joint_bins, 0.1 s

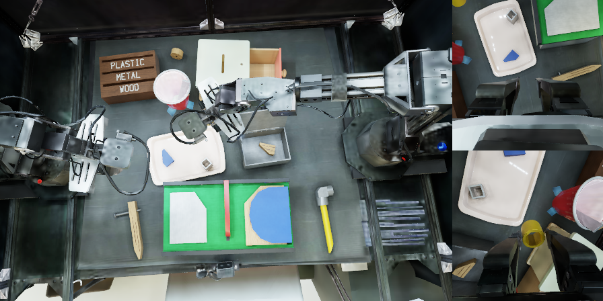R joints -9 12 5 -5 50 -37, 81 16 134, 12 36 -93, 83 47 29, 34. L joints -11 -31 32 1 71 -2, -42 221 215, -5 -30 -95, -99 17 0, 22. Camera -168 -18 852, 21 -1 -98, -6 -100 -1

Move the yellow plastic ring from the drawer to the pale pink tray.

132 136 128 127 124 129 1 128 128 128 128 128 128 82
